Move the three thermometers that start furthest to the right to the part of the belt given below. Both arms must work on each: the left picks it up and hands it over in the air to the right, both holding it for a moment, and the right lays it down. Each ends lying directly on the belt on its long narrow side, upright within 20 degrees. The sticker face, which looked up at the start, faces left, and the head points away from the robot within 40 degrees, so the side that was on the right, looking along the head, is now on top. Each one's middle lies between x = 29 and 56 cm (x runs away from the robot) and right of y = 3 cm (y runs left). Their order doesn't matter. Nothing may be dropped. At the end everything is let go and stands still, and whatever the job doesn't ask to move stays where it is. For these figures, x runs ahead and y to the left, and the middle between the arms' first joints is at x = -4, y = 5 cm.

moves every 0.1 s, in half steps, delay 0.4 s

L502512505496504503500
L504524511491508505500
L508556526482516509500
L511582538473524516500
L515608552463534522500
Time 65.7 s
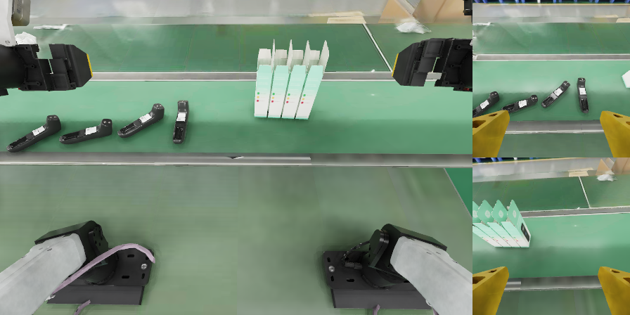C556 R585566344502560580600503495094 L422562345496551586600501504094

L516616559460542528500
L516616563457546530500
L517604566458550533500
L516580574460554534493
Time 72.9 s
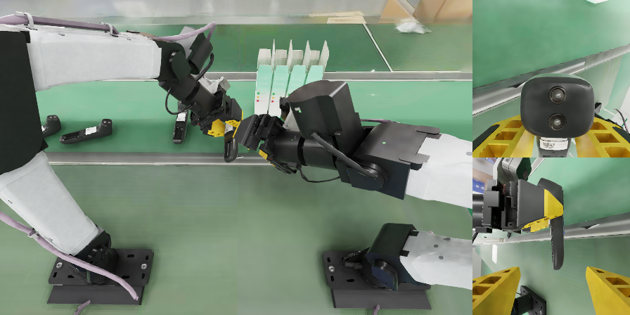C556 R507600327437560548567574495068 L500613349556583504583444499035

L506468496504500491490
L504478497503500495490
L503494499
L501502498
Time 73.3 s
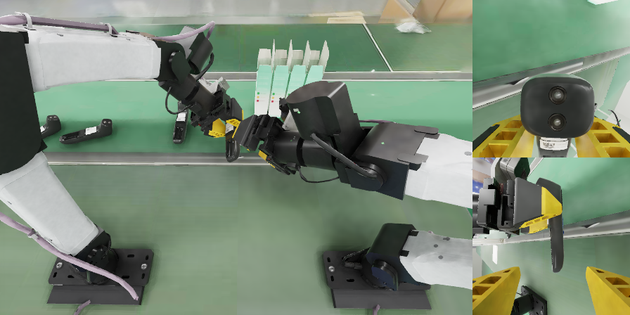C556 R507601327437561548567574494068 L500613349557582503582443503035

hold
hold
R493504506502498501500
R485510513
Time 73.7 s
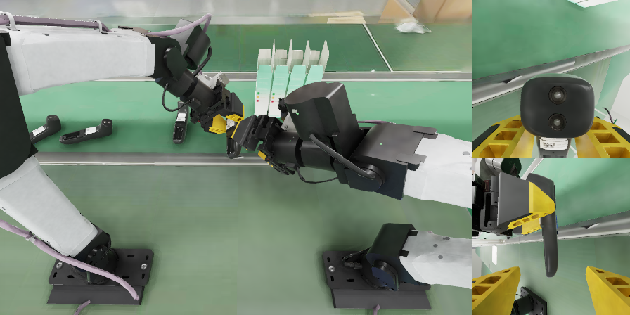C556 R506601327437561549567574494068 L501608349560580505580440502035

R475526524501494498500
R467538533502492496500
R465540532500492496500
R468536529500492496500
R478518523501494498500
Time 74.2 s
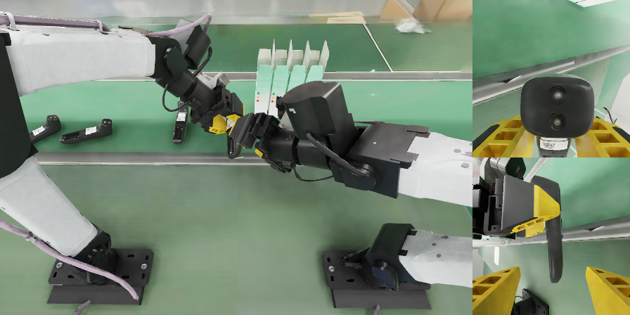C556 R504601329436559550566575495068 L501608349560580505580440502035

R483504521
R490488517504496502492
R493484514505498504492
R494480513505498504488
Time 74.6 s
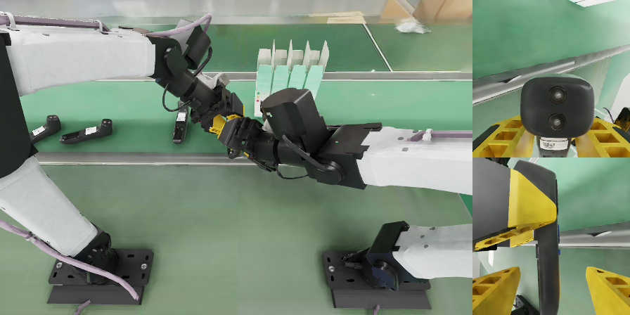C556 R499609333437561548568573496068 L501608349560580505580440502035

R494480513505498504491
R495484511503498504460
R495484511503496504460
R497484512504498502466
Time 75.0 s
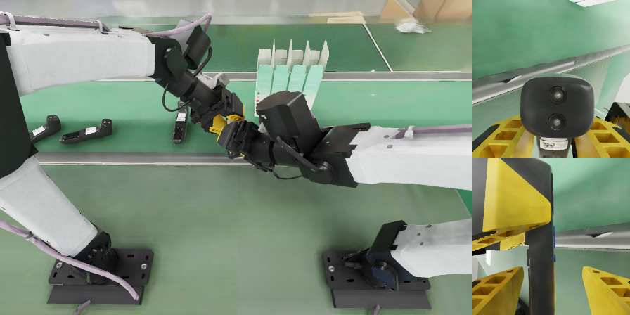C556 R498611334437562547569573497061 L501608349560580505580440502035

R502492510503500499478
R502492510503502499479
R502492510503502499479
R502492510
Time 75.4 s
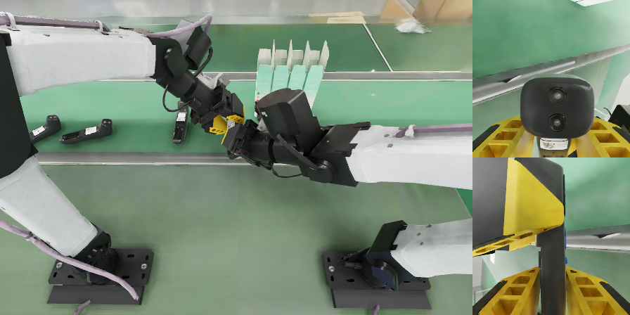C556 R496609334435560547567575498022 L501608348560580505580440502035

R503494508
R501494507
R501494507
R501494507
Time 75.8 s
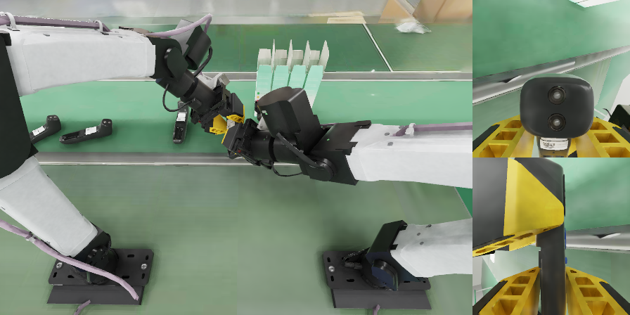C556 R496609334434560546567574498022 L501608349560580505580440503035

R502494505
R502494505
R502494505
R502494505 L500500500500502500530
R502494505 L500500500500502500530
R502496505 L493490501500500500524
R495506487 L487480505
R508510484494494499490 L469460510
R524512487495494496490 L451440514502496501500
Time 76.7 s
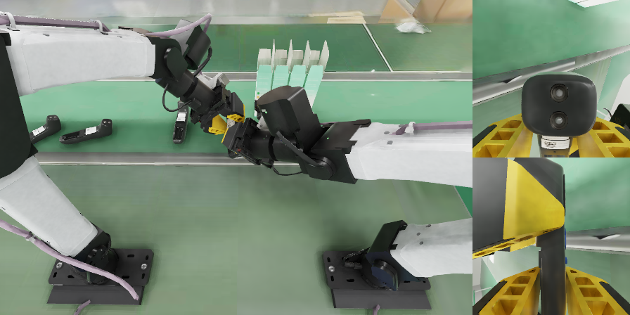C556 R497609336435560548567574499022 L501608348560580505580440501051

R570518498495498487490 L429442542506496510500
R614524512497502479490 L410452568514494522500
R642530512498502472490 L397496600518496542500
R642540499497492470490 L397536615515502556500
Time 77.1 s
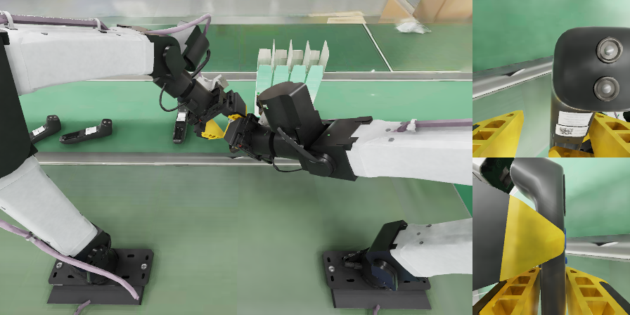C556 R497608336436559548568574500022 L498608346559581499581441501063

R643546493496486467490 L388572624509502569506
R639544493495482469490 L377580628510502576506
R634542493495478469490 L380570622514502573509
R629538495497476470490 L381562614513502570506
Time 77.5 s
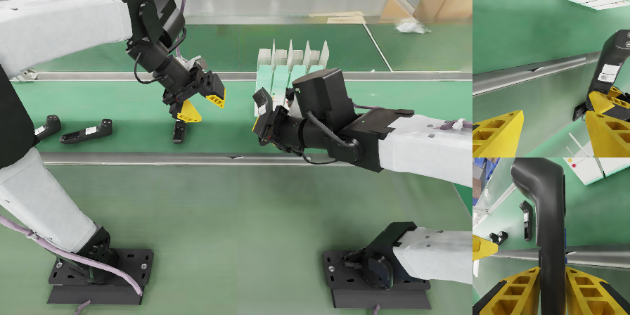C556 R518608342448567553576565493022 L485601353548588500588452502064

R625530502500476471490 L402544589510498558506
R625522511502474472490 L421534569509496546500
R625516522502476472490 L446516543508494530500
R623516530504476473490 L463506531507494519500
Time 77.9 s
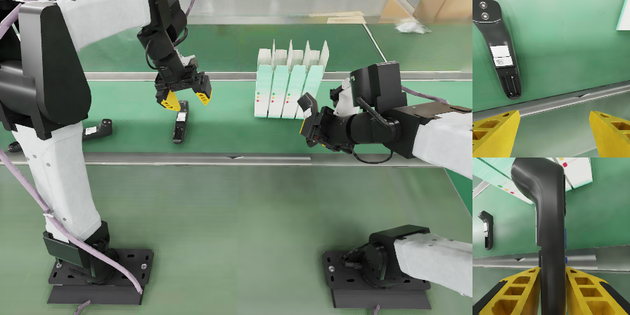C556 R547614344465578551587548487022 L469613371517599501599483496073

R622516538504476473490 L474502523506492512500
R620520541501478474490 L480504519505492509500
R621518549501480474490 L483504516503490508500
R625520553502484472490 L483504516504490506500
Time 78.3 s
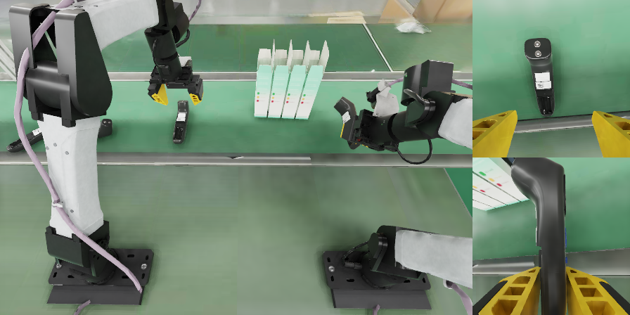C556 R571618346477584549593533486022 L461618378498600503600502493077

R627524554502486472490 L487504514502490505500
R622528551499488473490 L490504506501492503500
R593544551499490479490 L496502505
R567558550499492484490
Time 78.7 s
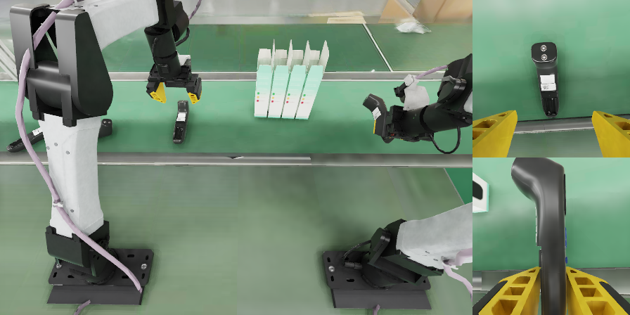C556 R595621353489588547598517490022 L459618380495600504600505493077

R528570540498492495490
R504576529496494503490
R492564516498496508490
R486550511498496508490
